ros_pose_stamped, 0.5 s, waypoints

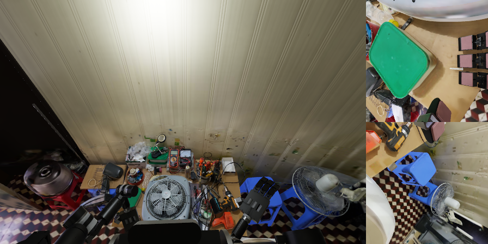R 350 -470 397, 93 2 -37, 1 -100 -2, 117, tips -37 85 167, 68 210 227, 66 238 202, 64 257 170. L 372 379 66, -25 74 -63, -5 64 77, 64, tips -26 -97 158, -18 -162 173, -25 -183 148, -25 -202 120. Camera -48 -41 1521, 69 -2 -73, -4 -100 -1
right_pose: {position: {x: 0.3504, y: -0.4699, z: 0.3974}, orientation: {x: -0.827, y: 0.001, z: -0.563, w: 0.010}}
right_gripper: {position: 0.1170}
right_thumb: {thumb_x: -0.0367, thumb_y: 0.0845, thumb_z: 0.1670}
right_index: {index_x: 0.0683, index_y: 0.2103, index_z: 0.2268}
right_middle: {middle_x: 0.0655, middle_y: 0.2383, middle_z: 0.2023}
right_ring: {ring_x: 0.0637, ring_y: 0.2571, ring_z: 0.1697}
left_pose: {position: {x: 0.3715, y: 0.3794, z: 0.0657}, orientation: {x: 0.077, y: -0.898, z: -0.420, w: 0.104}}
left_gripper: {position: 0.0641}
left_thumb: {thumb_x: -0.0263, thumb_y: -0.0972, thumb_z: 0.1575}
left_index: {index_x: -0.0183, index_y: -0.1617, index_z: 0.1730}
left_middle: {middle_x: -0.0247, middle_y: -0.1829, middle_z: 0.1480}
left_ring: {ring_x: -0.0251, ring_y: -0.2016, ring_z: 0.1201}

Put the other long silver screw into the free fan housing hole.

right_thumb: {thumb_x: -0.0374, thumb_y: 0.0845, thumb_z: 0.1668}
right_index: {index_x: 0.0678, index_y: 0.2102, index_z: 0.2268}
right_middle: {middle_x: 0.0649, middle_y: 0.2382, middle_z: 0.2022}
right_ring: {ring_x: 0.0635, ring_y: 0.2571, ring_z: 0.1697}
left_pose: {position: {x: 0.3683, y: 0.3978, z: 0.1327}, orientation: {x: 0.178, y: -0.885, z: -0.386, w: 0.191}}
left_gripper: {position: 0.0633}
left_thumb: {thumb_x: -0.0264, thumb_y: -0.0971, thumb_z: 0.1577}
left_index: {index_x: -0.0184, index_y: -0.1615, index_z: 0.1728}
left_middle: {middle_x: -0.0247, middle_y: -0.1826, middle_z: 0.1478}
left_ring: {ring_x: -0.0251, ring_y: -0.2016, ring_z: 0.1202}
